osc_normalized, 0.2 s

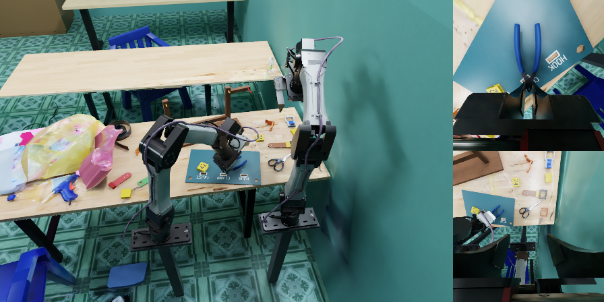R 274 -279 317, 48 -2 -88, -3 -100 0, 87. L 250 -34 42, 25 -31 -92, -81 -58 -2, 15. Camera -539 74 974, 69 -10 -72, -14 -99 0

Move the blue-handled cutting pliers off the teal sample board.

[0.000, 0.000, 0.000, 0.000, 0.000, 0.000, -1.00, -0.015, 0.190, 0.019, 0.041, 0.027, 0.017, 1.00]
